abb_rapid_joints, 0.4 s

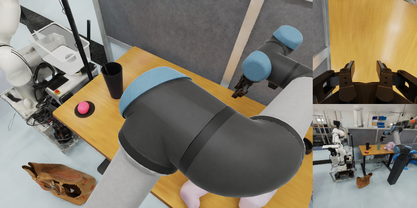R joints -192 -44 62 -106 -77 70, 794 29 137, 2 22 -98, -99 -15 -5, 42. Camera 164 -8 760, 49 35 -80, 57 -82 -1
MoveAbsJ [-191.6,-44.1,61.8,-106.0,-77.4,69.5], vmax, fine, tool0;
g_MoveTo 41.7;

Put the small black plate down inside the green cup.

MoveAbsJ [-178.1,-42.8,71.1,-114.7,-65.2,76.1], vmax, fine, tool0;
